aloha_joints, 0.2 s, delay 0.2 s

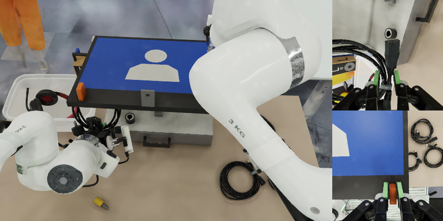R joints 13 -8 15 -84 -3 86 32, 459 -160 465, 21 0 -98, -3 -100 -1, 14. L joints 15 -18 -37 -144 67 171 -9, 526 166 182, 77 -3 -64, -63 -23 -74, 25. Camera 24 -54 1009, 58 2 -82, 3 -100 0
[0.257, -0.311, -0.644, -2.509, 1.174, 2.992, -0.162, 0.30, 0.231, -0.147, 0.270, -1.473, -0.056, 1.503, 0.559, 0.16]

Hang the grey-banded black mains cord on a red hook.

[0.455, -0.138, -0.919, -2.328, 1.795, 2.830, -0.794, 0.00, 0.230, -0.148, 0.269, -1.473, -0.059, 1.503, 0.556, 0.00]
